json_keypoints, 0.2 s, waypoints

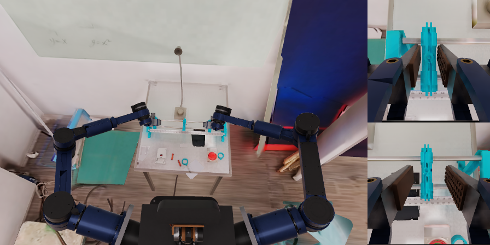R 586 -153 132, 50 -3 -87, -5 -100 1, 38. L 615 195 104, 50 -2 -87, -4 -100 0, 21. Camera -89 18 1334, 50 0 -87, 1 -100 1
{"right": {"points": [525.9, -149.7, 236.2, 587.4, -124.2, 132.2, 584.5, -182.6, 132.6]}, "left": {"points": [555.4, 197.0, 208.5, 614.2, 174.4, 104.4, 615.7, 215.2, 104.4]}}

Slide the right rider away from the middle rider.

{"right": {"points": [529.1, -150.3, 229.3, 590.2, -123.9, 125.1, 587.1, -183.6, 125.2]}, "left": {"points": [555.3, 197.2, 208.5, 614.2, 177.1, 104.4, 615.5, 213.0, 104.4]}}
